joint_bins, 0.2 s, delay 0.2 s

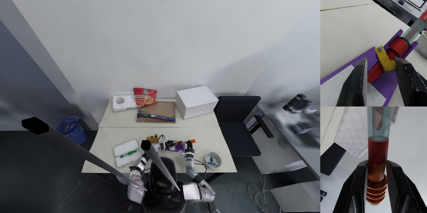R joints -12 -41 28 -16 -94 40 22, 340 -218 127, 99 -15 -1, 10 58 81, 17. L joints -59 17 -45 37 -61 14 -25, 359 -97 72, 37 -90 -22, -77 -43 47, 26. Camera -77 16 1019, 66 0 -75, 1 -100 0

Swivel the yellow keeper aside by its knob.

128 128 128 128 128 128 128 0 114 115 129 167 131 118 110 81
